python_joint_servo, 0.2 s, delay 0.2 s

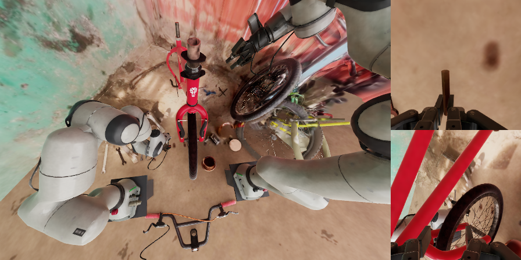R joints -42 11 39 -100 37 95 -16, 569 -270 690, -12 70 -71, 5 -70 -71, 50. L joints -27 58 -7 -137 -9 186 -22, 266 190 68, -18 0 -98, 0 -100 0, 10. Camera 102 -11 1106, 30 -9 -95, -12 -99 6
right.servo_j([-0.726, 0.194, 0.678, -1.738, 0.647, 1.654, -0.286])
right.gripper.move(0.050)
left.servo_j([-0.471, 1.020, -0.130, -2.384, -0.161, 3.240, -0.388])
left.gripper.move(0.010)

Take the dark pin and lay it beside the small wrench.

right.servo_j([-0.726, 0.194, 0.678, -1.738, 0.647, 1.652, -0.286])
left.servo_j([-0.471, 1.115, -0.127, -2.309, -0.154, 3.256, -0.384])
left.gripper.move(0.000)
